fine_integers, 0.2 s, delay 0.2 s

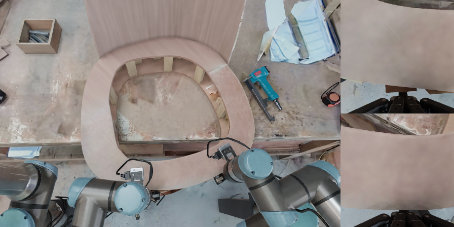R 145 -246 135, -1 -1 -100, 42 -91 0, 0. L 77 63 125, 0 -1 -100, 5 -100 1, 0. Camera 80 -16 999, 34 -3 -94, -3 -100 2
14489,-24638,13462,30659,6742,-223,0,7672,6306,12451,31334,839,-30,1

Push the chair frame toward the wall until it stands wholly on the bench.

14920,-24591,13640,30669,6742,-147,0,8138,6405,12656,31340,844,-21,44
